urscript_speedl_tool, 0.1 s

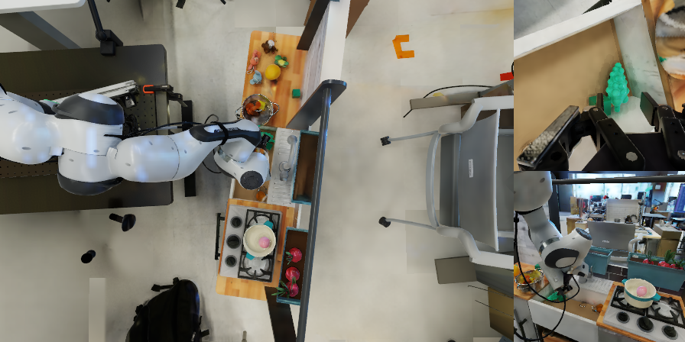R 16 1093 158, 8 89 45, 48 -43 77, 44. Camera 1092, 0 100 4, 100 0 0

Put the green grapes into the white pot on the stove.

speedl(in_tool([-0.002, 0.008, 0.059, 0.00, 0.00, 0.00]), a=5)
rq_move(122)
